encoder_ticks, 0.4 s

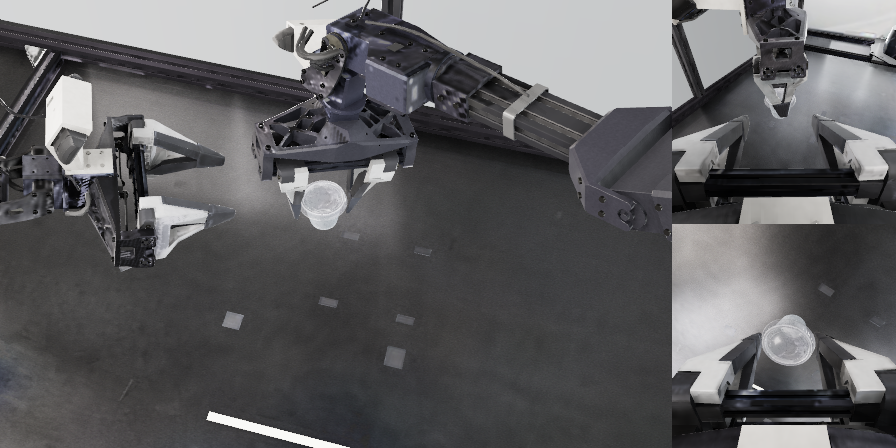R joints -29 35 -24 9 76 30, 216 19 88, -13 11 -99, 50 -85 -16, 49. L joints 25 -2 65 -1 -53 0, 171 111 141, 43 -88 -19, -90 -44 1, 60. Camera -406 -168 924, 58 16 -80, 27 -96 0
1715,2441,1777,2155,2917,2384,49,2334,2030,2793,2033,1449,2052,60

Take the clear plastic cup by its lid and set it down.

1736,2424,1761,2146,2923,2445,47,2334,2046,2762,2032,1477,2055,60
